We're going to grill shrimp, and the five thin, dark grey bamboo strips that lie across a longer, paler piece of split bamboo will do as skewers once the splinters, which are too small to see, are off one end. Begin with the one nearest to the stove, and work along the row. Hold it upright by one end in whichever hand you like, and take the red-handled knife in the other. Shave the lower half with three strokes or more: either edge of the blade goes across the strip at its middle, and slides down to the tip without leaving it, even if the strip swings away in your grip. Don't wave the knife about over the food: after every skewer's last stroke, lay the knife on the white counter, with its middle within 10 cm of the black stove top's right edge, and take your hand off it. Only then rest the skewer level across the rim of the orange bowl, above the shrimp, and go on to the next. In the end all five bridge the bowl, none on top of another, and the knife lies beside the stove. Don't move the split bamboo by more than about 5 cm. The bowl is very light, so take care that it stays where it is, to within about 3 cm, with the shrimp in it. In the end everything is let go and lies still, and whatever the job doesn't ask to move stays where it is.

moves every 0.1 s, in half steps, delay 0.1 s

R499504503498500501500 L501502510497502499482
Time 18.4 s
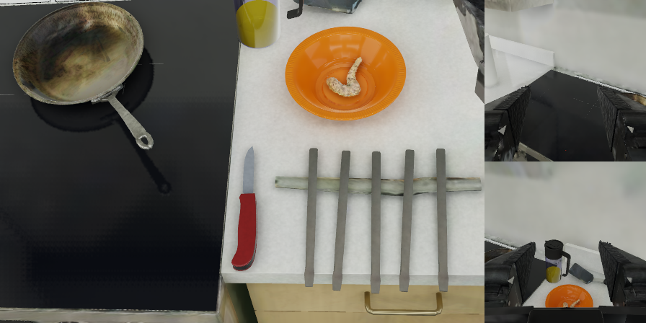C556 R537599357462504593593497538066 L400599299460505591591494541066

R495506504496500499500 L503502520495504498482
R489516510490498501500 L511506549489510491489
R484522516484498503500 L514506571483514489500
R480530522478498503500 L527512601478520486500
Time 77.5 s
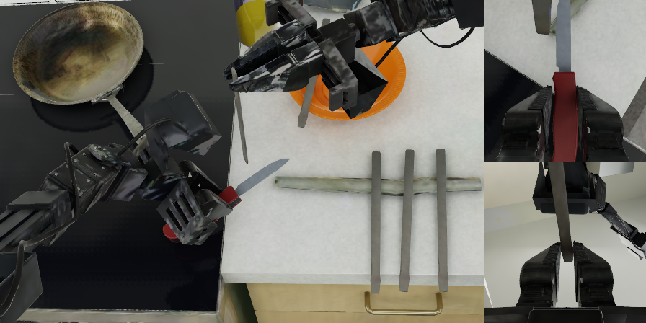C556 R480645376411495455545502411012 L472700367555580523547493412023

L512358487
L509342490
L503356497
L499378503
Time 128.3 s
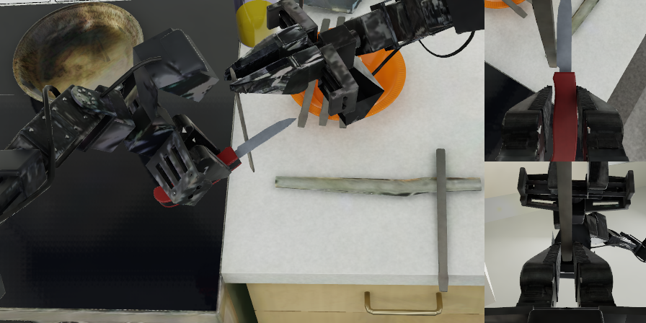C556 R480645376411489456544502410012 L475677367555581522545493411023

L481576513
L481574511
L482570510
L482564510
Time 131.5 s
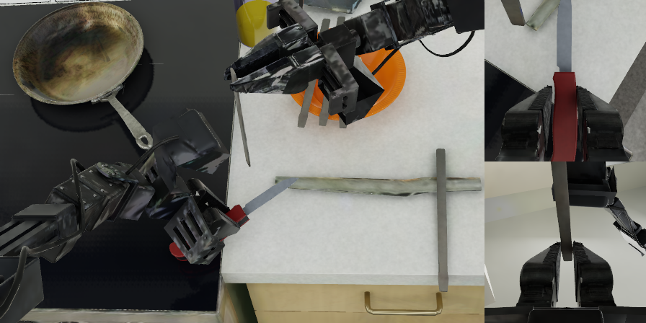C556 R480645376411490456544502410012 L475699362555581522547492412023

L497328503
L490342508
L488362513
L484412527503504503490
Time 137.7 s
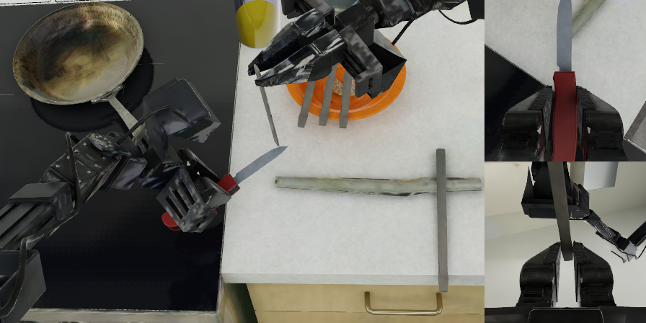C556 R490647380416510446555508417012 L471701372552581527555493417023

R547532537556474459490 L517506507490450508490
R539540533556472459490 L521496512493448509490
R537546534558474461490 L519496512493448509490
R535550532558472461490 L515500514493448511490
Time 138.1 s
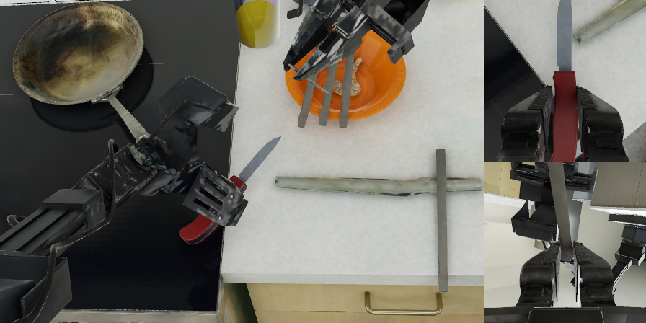C556 R497655384433546442571516431012 L476702373537585536580490441023

R533554535558470461490 L514504516493450511490
R534558537558470461490 L514508521494452513490
R535564541558472461490 L512524521496456514490
R539568544558472461490 L510546511493458515490
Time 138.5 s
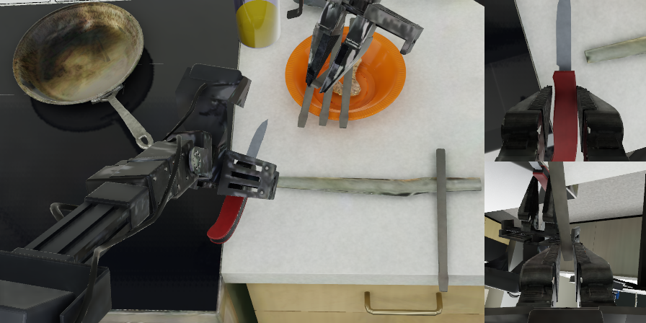C556 R503667388458576451585516450012 L479701376520589542596490474023

R544574546558472461490 L506554506494470513490
R548582547558470459490 L503554503495482510490
R547590549554472460490 L497546503498492507490
R546592552551472463490 L494536502498496505490
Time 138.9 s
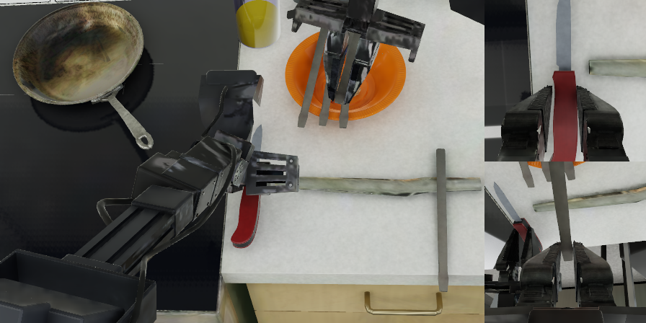C556 R510682394485596475595507470012 L481708378510591541599494490023

R533580539537478472490 L496530499
R528572524523486481490 L496524499
R517550511511492490490 L497518499
R510530505504496494490 L497516499
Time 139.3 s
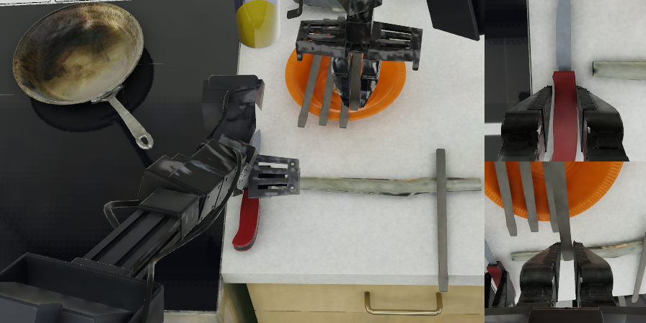C556 R514692398498600491598500479012 L481709378509591541599495491023

R507518502 L497516499
R504516499 L497514499
R504516501 L497516497
R502516499 L497512499
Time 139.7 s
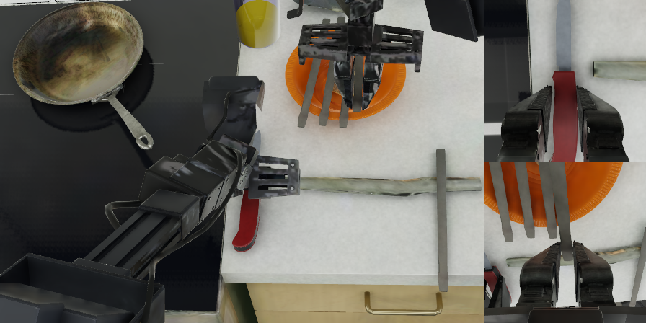C556 R514693399499600492598499480012 L481710378508591541599495491023

R502510499 L500508500
R503506501
hold
hold
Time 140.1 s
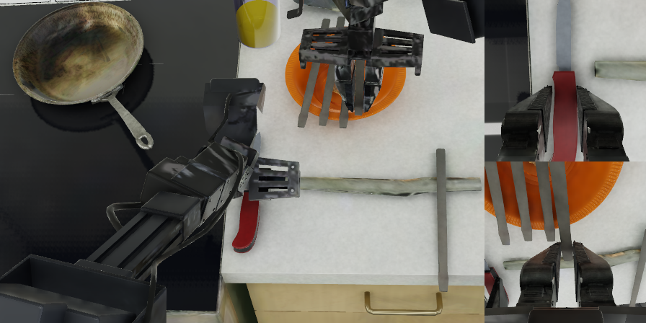C556 R515695399500600492598499481012 L481711378508591541599495491023

hold
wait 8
L499502496500500500519
L499502498500500500519
L499502496500500500516
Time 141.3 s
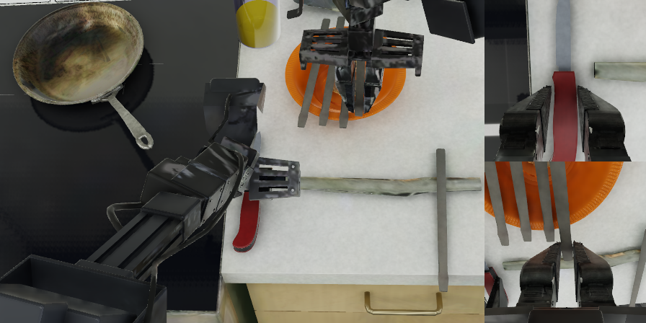C556 R515695399500600492598498481012 L481711378508591541599495491032

hold
L499496498
hold
hold
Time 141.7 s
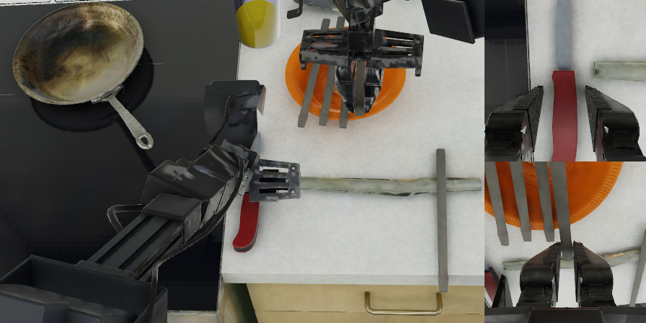C556 R515695399500600492598498481012 L481712378508591541599495491041

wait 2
L499486498
L499474496
R505506502 L497446486
R511514500498496501490 L499416484
R510522503 L500404489
R510526503 L502410493
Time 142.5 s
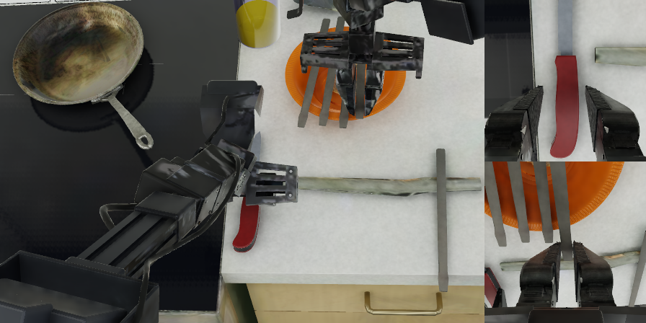C556 R516697398500600491598498482012 L480705374508592539599496491041

R505518507 L501438497
R503510508 L501458502
R498504507 L499470504
R499498509 L498472507
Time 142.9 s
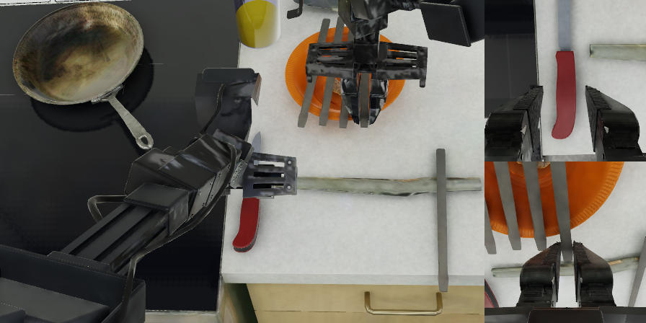C556 R517700398500599490598498482012 L480701372508592539599496490041

R499496509 L503472508
R499496509 L501470510
R499496509 L501478508
R499494509 L499488504
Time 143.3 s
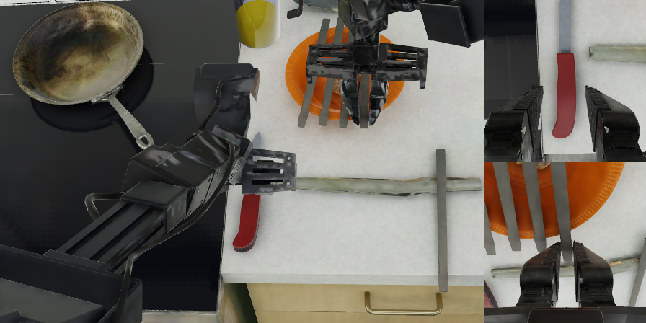C556 R517701398500600490598498482012 L480698373508591541599495491041

R500496506 L499494503
R498496505
R499496504
hold
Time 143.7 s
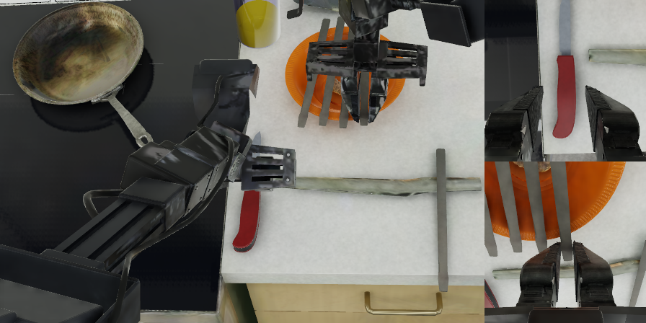C556 R516700399500600491598498483012 L480697373508591541599495491041

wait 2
R500500500498500501514
R498498501498500501508
R500500500497500499505
hold
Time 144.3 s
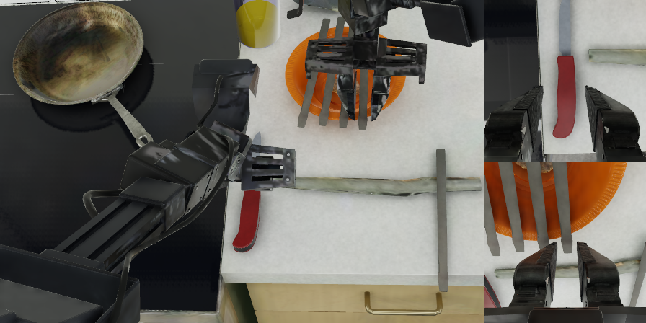C556 R516700399499600491598499483020 L480697374508591541599495491041

R501504497
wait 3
R501490497
R499478498
R508456474
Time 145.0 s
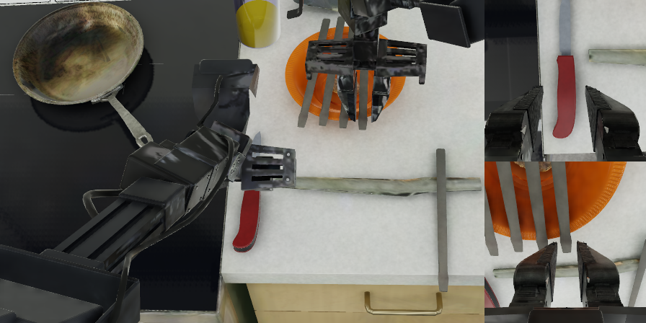C556 R516700399500599489599498483020 L480697374508591541599495491041

R515436450503498501500
R525438415505496502500
R536458384505496502500
R541486361503494501500 L501504502
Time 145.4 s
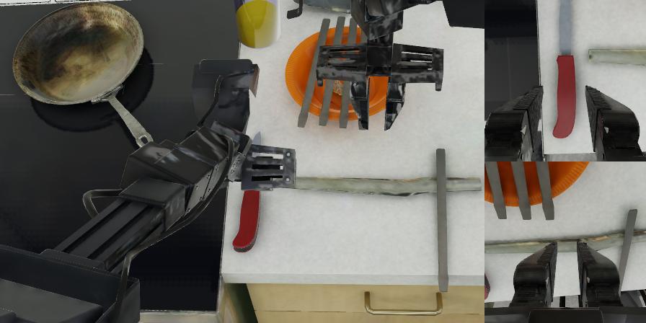C556 R521693388500599489599498483020 L480697374508591541599495491041

R540502353501494502500 L501510502
R539520349501494502500 L498518507
R539530351501494502500 L500530511
R537546362500494500500 L497544510
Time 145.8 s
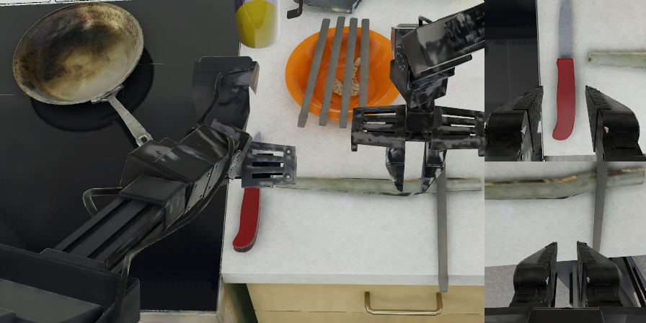C556 R529695364500600490599499486020 L481697375508590542599495491041

R537558369 L494552508
R528552404 L493546505
R521548427497496499500 L491538503
R513532453 L490530501
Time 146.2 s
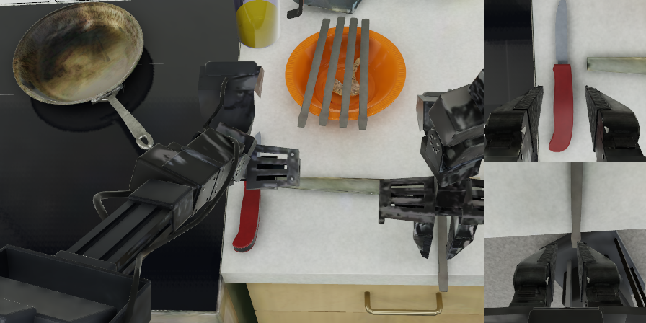C556 R534703347499600493599500488020 L481701376509590542599495490041

R511518464 L489526500
R507510472 L489524498
R507508472495498498500 L487524498
R507508472493498498500 L489524498
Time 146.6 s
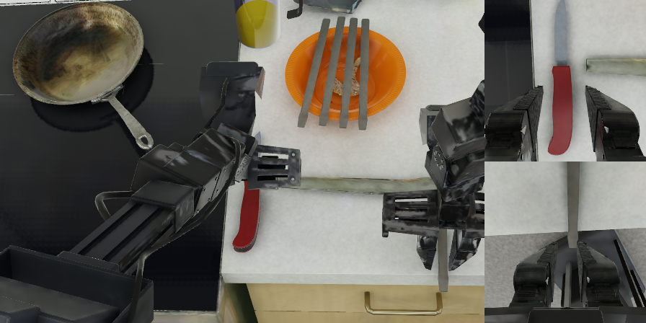C556 R534705346499600493599500488020 L482702377509590542599495490041

R507508472493498498500 L490518497
R506506481 L492508501
R504504488 L494502502
R502502493
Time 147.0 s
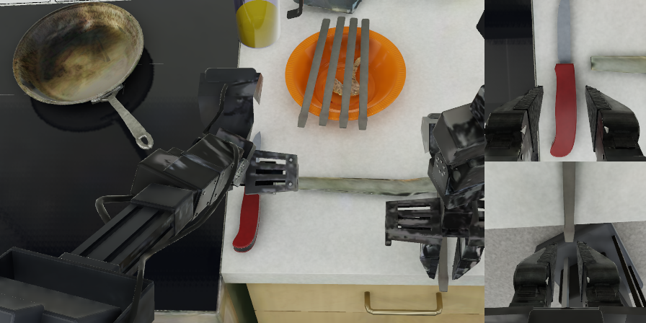C556 R535706343499600491599500489020 L481704376508591541599495490041

hold
hold
hold
hold
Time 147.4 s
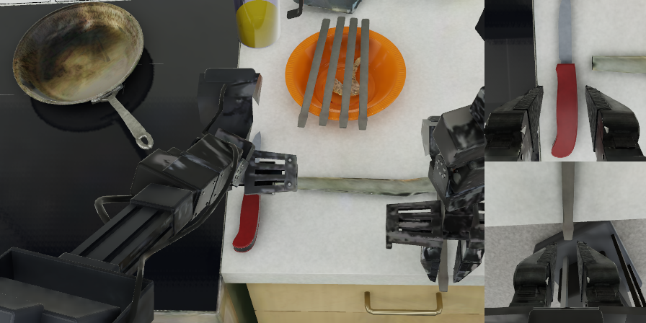C556 R535706342500600491599499489020 L480704376508591541599495490041

R501508502500502500512 L503508501
R502518499500502500512 L504514505
R502522499500502500508 L505520507
R501524502 L505520507
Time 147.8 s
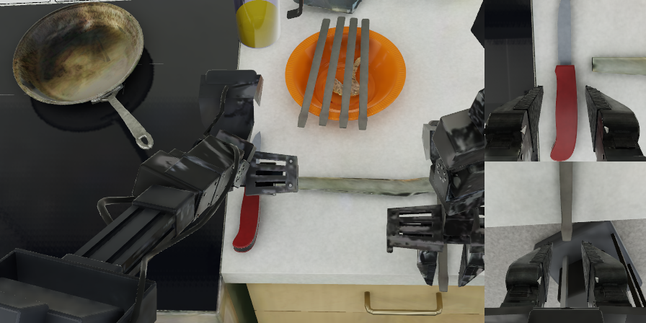C556 R535708341500599490599499489030 L481706377508591541599495490041

R500522506 L502520506
R498520511 L502518506
R498516518 L502520506
R496514520 L500520506
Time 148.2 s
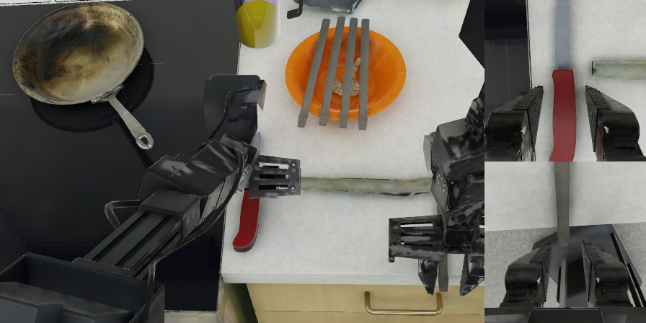C556 R536712340500599489599499489031 L481710378508591541599495490041

R498508524 L501512504
R500502523 L499504503
R500500519
R501498515
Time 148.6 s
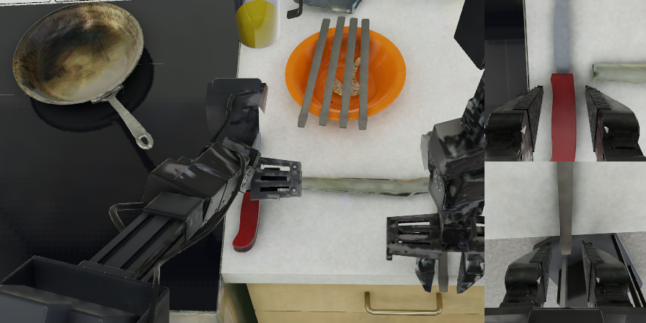C556 R536713342500599489599499489031 L481712379508591541599495490041

R500500513
R500500513
R500500513
R500498511
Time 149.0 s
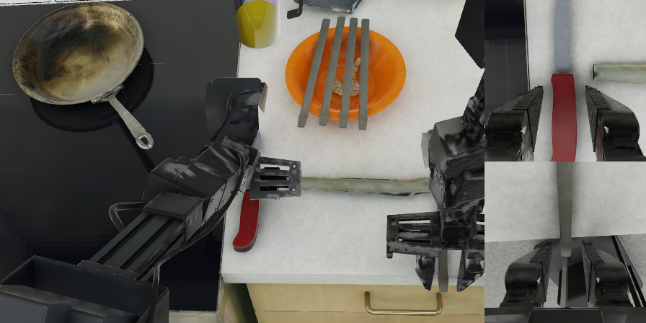C556 R536713343500599490599499489031 L481712379508591541599495490041

R500498506
hold
hold
R497500503502500499469 L500502500500498500460
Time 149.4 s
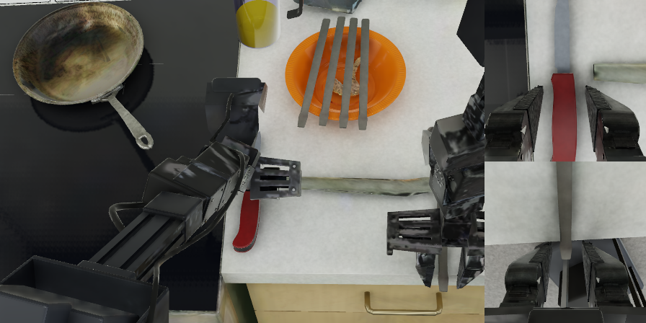C556 R536713344500599490599499488031 L481712379508591541599495490041

R498500501502500499469 L499502503500498500460
R498498501500500500482 L500504500500500500474
R498498501500500500489 L500504500500500500478
R498498501500500500489 L500502500500498500478
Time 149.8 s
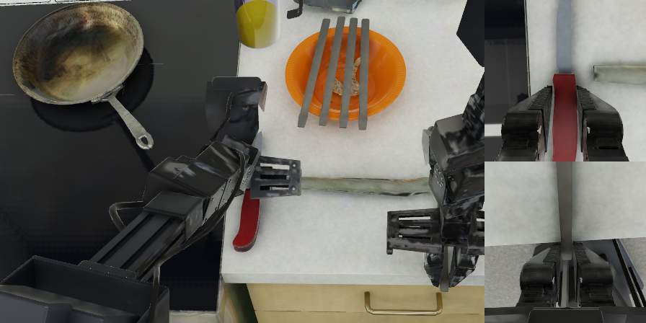C556 R536713344500600490599499488012 L481711379508591541599496490023

R498500501500500500489 L500504500500500500478
R494484500497502503490 L496494499
R486468503495504504490 L489484498
R464430512484510514490 L474460492500506500490
R445400519476516521490 L462434488502510499490
R427382527466522529490 L456410483505516496490
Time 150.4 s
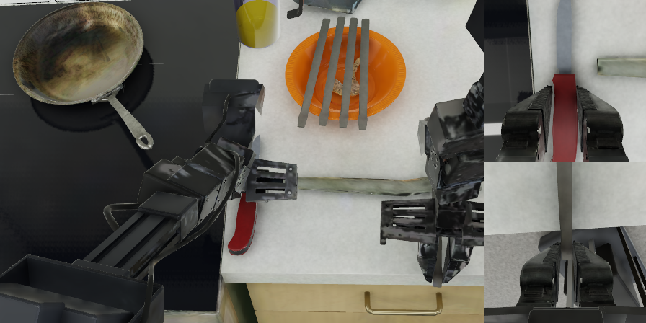C556 R532706344495598483599502485012 L479710377509591540599496487023

R418380531459526533490 L462396482508522493490
R415384536454526537490 L467398471510528492490
R413386543454526539490 L470402464510532492490
R417390548454526539490 L478408461509534490490
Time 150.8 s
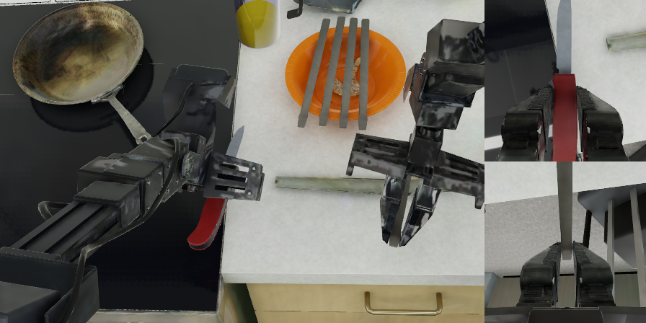C556 R518687349473588461594514468012 L472697372517590540595495470023

R422396548452528538490 L483414457509534490490
R426408549449528537490 L487422456509532489490
R429412552452526538490 L489428457507532489490
R432416555452526538490 L494434458505532490490
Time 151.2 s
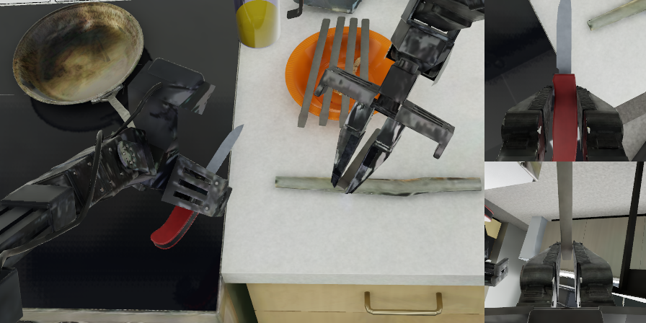C556 R503667359445562443581521445012 L467683364532587538583494444023

R437418558452526540490 L498436458505534490490
R440424559452526540490 L505440460507536489490
R443428560452528540490 L508444463505536490490
R444432558452528540490 L521446474506536492490
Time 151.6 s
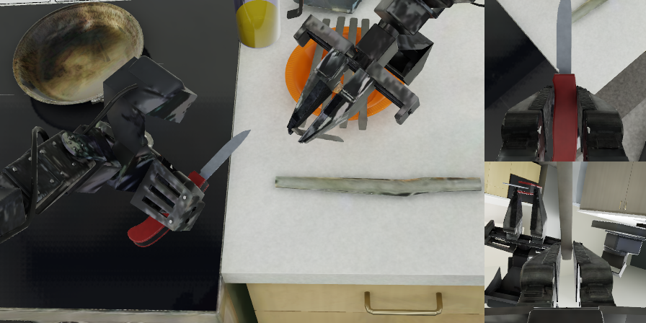C556 R494657367428534440568518429012 L467676359542584533569494428023

R447438554453528542490 L528448484506536492490
R447444542454526539490 L542454505506532492490
R444450528458524538490 L553456524506528492490
R452462508470518529490 L548470528504518494490
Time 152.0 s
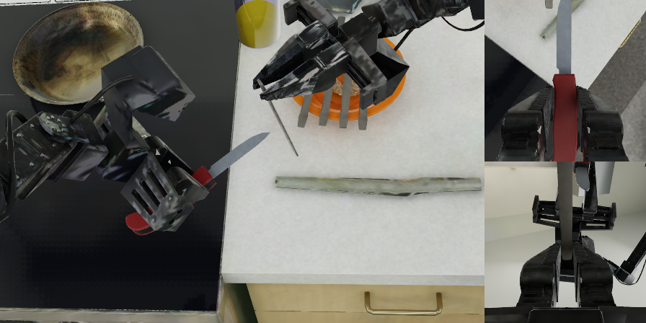C556 R485647377413497451549506413012 L471667359552581526552494415023

R460474495480512522490 L546490518501512497490
R478486493488506513490 L534498507499508498490
R492492494492502507490 L523502500
R499494496 L516504497
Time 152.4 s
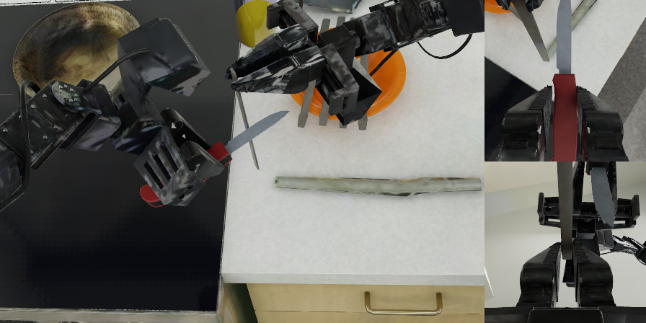C556 R480645377412487455545503411012 L474666362554581525547495412023

R499496498 L513502495
R499496498 L513502494
R499496498 L513502494
R499496498 L511502496
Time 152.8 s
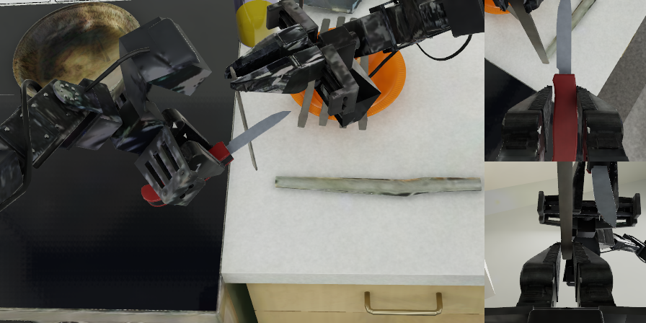C556 R480645377412485456544503410012 L475666362554581524547495412023

L511502496
L506500498
hold
hold
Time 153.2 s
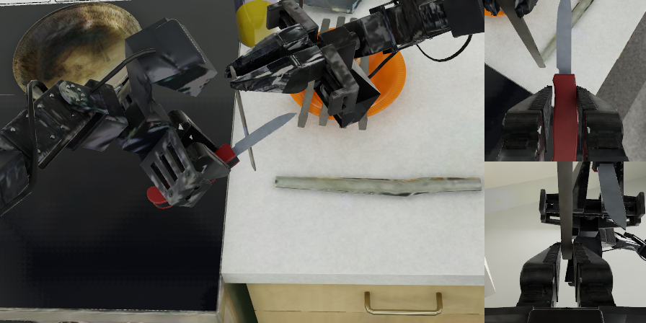C556 R480644376412485456544503410012 L476666361555580523546494412023

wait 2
L491498516
L483496531
L475498538
L471500538
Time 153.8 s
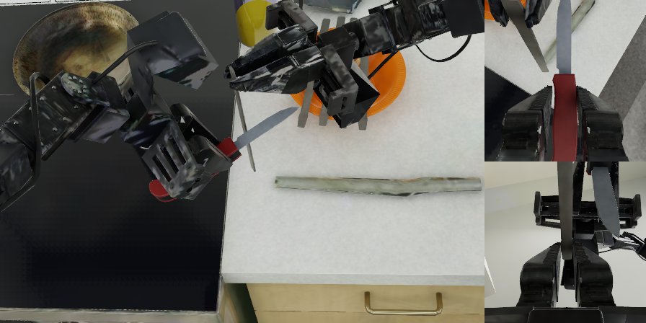C556 R480644376412484456545502410012 L477666364555580522545493411023

L474510528
L480518515
L483542512
L481560513
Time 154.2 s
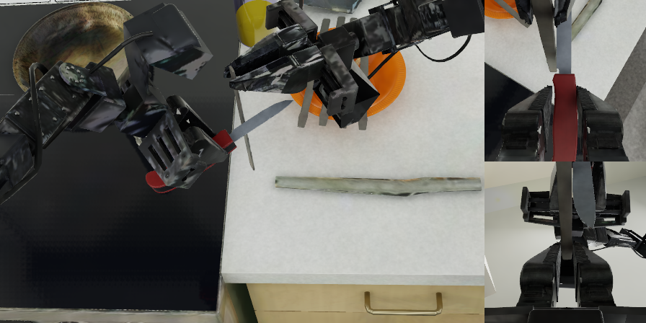C556 R480644376412484456544502410012 L475668367555580522545493411023

L480574515
L480574515
L482576515
L482574515
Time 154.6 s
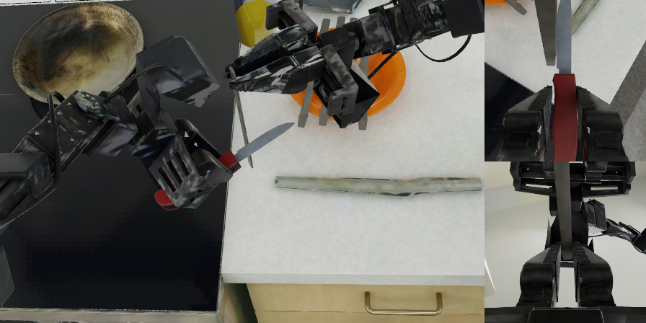C556 R480644376412485456545503411012 L475683368555580521545493411023

L482572515
L483570512
L485564512
L483560512
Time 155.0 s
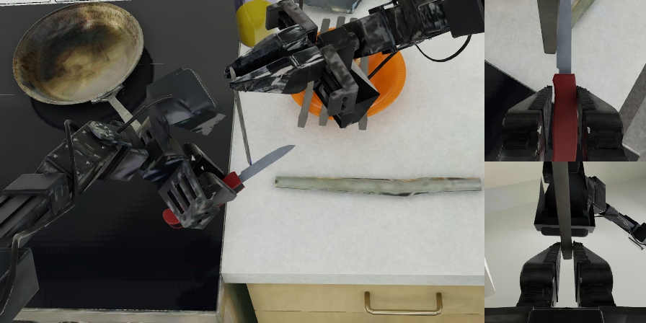C556 R480644376412484456545502411012 L474694369555580522545493411023

L497538484
L512516456
L510456456
L511392477
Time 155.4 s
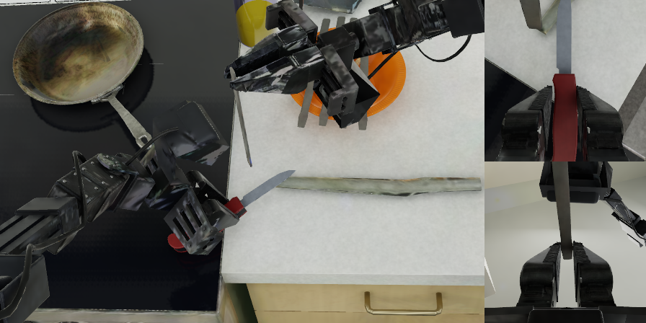C556 R480644376412484456545502411012 L474703365555581522547492412023

L506342498
L501326502
L494342508
L491362511
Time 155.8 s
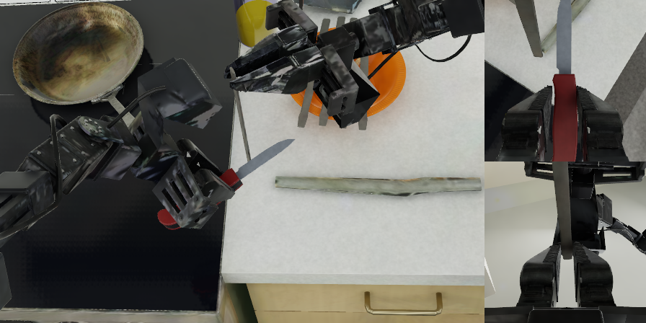C556 R480644376412484456545502411012 L475677364555580523548492412023

L487412524
L482446538505502502490
L481480532
L483506519
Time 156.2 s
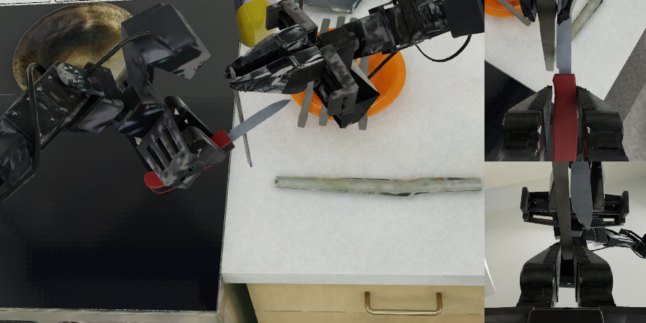C556 R480644376412484456544502410012 L475667367555580522546493411023

L484536514
L482556515
L480574515
L480574515
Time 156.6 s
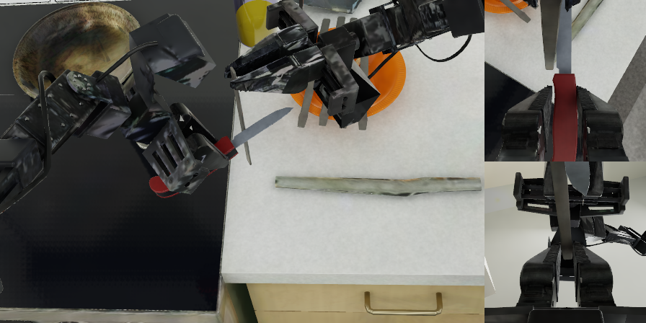C556 R480644376412484456544502410012 L475674368555581521545492411023

L479574518
L481574517
L481572517
L482570515
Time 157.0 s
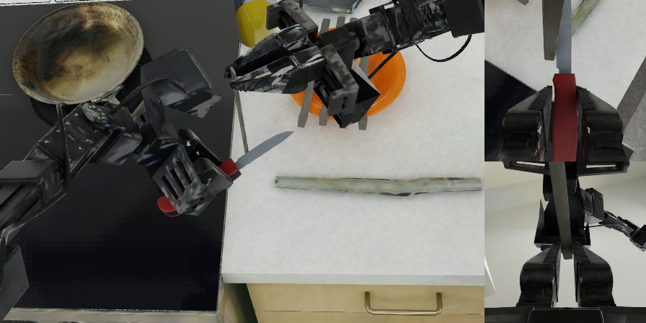C556 R480644376412484456544502410012 L474688370555581521545492411023

L484562514
L482562515
L499536479
L514516444
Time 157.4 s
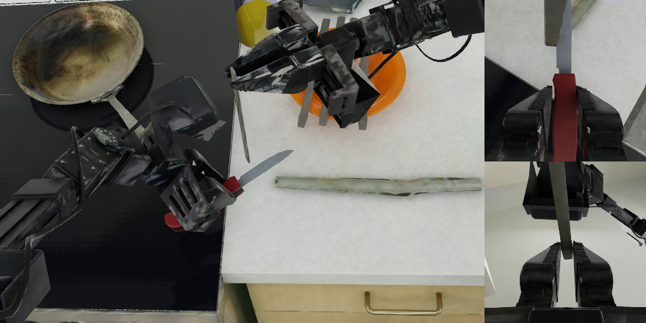C556 R480644376412484456544502410012 L473700370555581522546493411023

L514454449
L514390474
L508340497506500500490
L499326503
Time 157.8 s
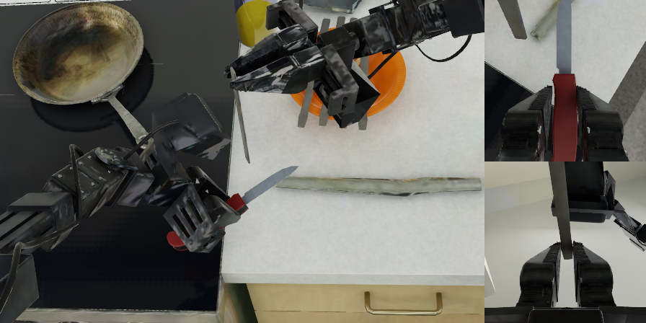C556 R480644376412484456545502410012 L475693363555581522547492412023

L494342508
L493362509
L488412525
L480446541506502500490
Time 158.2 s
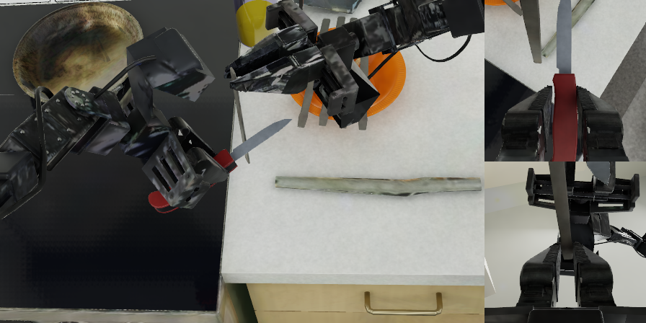C556 R480644376412484456545502411012 L475671364555581522547491412023

L480480534
L483508519
L479540514
L478560516
